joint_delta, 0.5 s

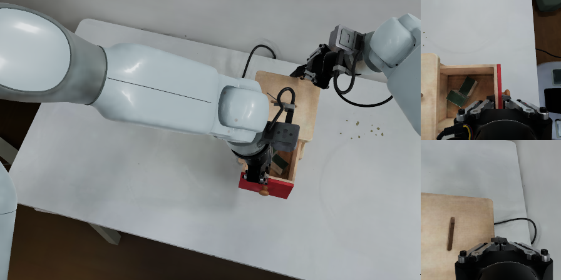R joints 38 68 -106 51 68 5 -48, 685 -90 223, 19 53 -83, 98 -1 22, 0. L joints -54 -86 108 -92 -92 30 23, 433 -79 200, -1 -25 -97, -100 1 1, 13. Camera 109 -39 1094, 39 10 -91, 24 -97 0

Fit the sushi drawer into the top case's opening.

R500500500500500500500500 L517494500551528500538497
